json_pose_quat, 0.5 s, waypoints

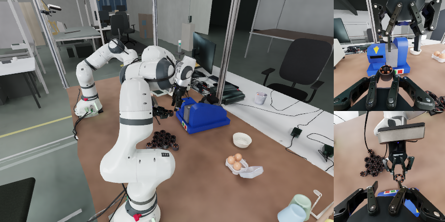R 448 -76 202, -27 8 -96, 31 95 -1, 68. L 447 -25 125, 92 -24 -30, -25 -97 -1, 44. Camera -126 -927 853, 43 71 -55, 86 -52 0
{"right": {"position": [0.448, -0.076, 0.202], "rotation": [0.141, -0.155, -0.978, -0.017], "gripper": 0.068}, "left": {"position": [0.447, -0.025, 0.125], "rotation": [0.072, 0.800, -0.104, 0.586], "gripper": 0.044}}

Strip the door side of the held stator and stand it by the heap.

{"right": {"position": [0.446, -0.030, 0.178], "rotation": [0.148, -0.160, -0.976, -0.023]}, "left": {"position": [0.430, -0.023, 0.132], "rotation": [0.093, 0.794, -0.132, 0.586], "gripper": 0.003}}
